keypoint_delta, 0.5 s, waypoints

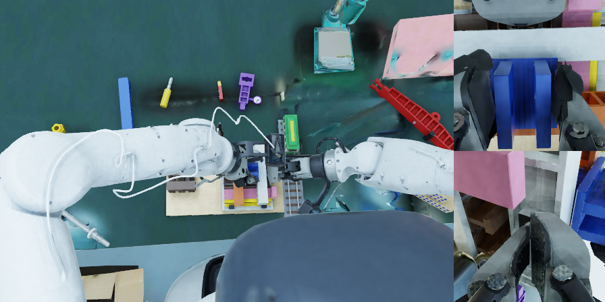R 108 980 205, -88 47 -3, -47 -88 -2, 0. L 64 939 203, 50 86 1, 3 0 -100, 35. Camera 1050, 0 97 26, 100 0 0

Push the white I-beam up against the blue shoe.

R490500499500500500500500500 L501501500499500505499500494
